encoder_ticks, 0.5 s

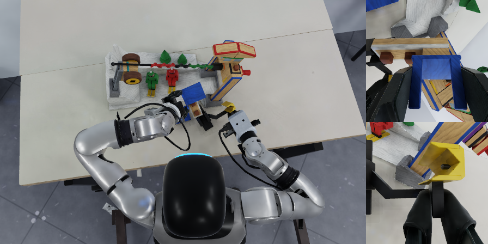R joints -8 -54 17 -42 44 35 -20, 294 -128 84, 87 32 -37, 42 -87 25, 8. L joints -101 62 -78 -31 100 -55 -22, 315 21 151, 66 -42 -62, 75 33 57, 47. Camera -32 36 1013, 31 -1 -95, -4 -100 0
1954,1432,2238,1569,2544,2441,1820,8,898,2752,1163,1697,3190,1417,1798,47

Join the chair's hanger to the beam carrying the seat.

1956,1431,2238,1570,2543,2440,1819,0,899,2725,1159,1716,3199,1417,1787,34
